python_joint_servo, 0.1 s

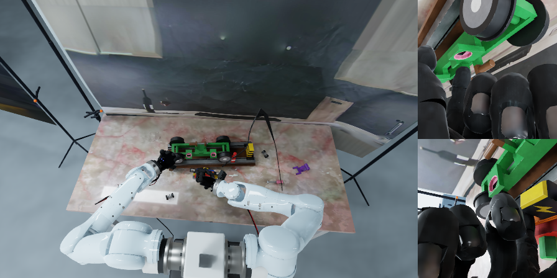R joints -38 -48 -4 -108 -137 -5 9, 429 23 148, 83 -2 -55, -7 -100 -6, 27, tips -31 -122 202, -6 -159 189, -6 -127 125, 12 -123 117, 18 -112 91. L joints 90 -35 -71 -112 60 -10 -8, 451 179 190, 15 -46 -88, 91 -27 30, 29, tips -10 128 210, 7 154 199, 4 121 123, 13 120 110, 29 119 94. Camera -91 -23 1274, 54 3 -84, 5 -100 0
right.servo_j([-0.665, -0.843, -0.065, -1.880, -2.383, -0.079, 0.156])
right.gripper.move(0.027)
right.move_thumb(-0.031, -0.122, 0.202)
right.move_index(-0.006, -0.159, 0.189)
right.move_middle(-0.006, -0.127, 0.125)
right.move_ring(0.012, -0.123, 0.117)
right.move_little(0.018, -0.112, 0.091)
left.servo_j([1.574, -0.604, -1.243, -1.963, 1.045, -0.171, -0.137])
left.gripper.move(0.029)
left.move_thumb(-0.010, 0.128, 0.210)
left.move_index(0.007, 0.154, 0.199)
left.move_middle(0.004, 0.121, 0.123)
left.move_ring(0.013, 0.120, 0.110)
left.move_little(0.029, 0.119, 0.094)

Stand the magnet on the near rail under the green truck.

right.servo_j([-0.600, -0.903, -0.075, -1.723, -2.424, 0.014, -0.031])
right.gripper.move(0.000)
right.move_middle(-0.007, -0.127, 0.124)
left.gripper.move(0.031)
left.move_index(0.008, 0.153, 0.199)
left.move_little(0.028, 0.119, 0.094)
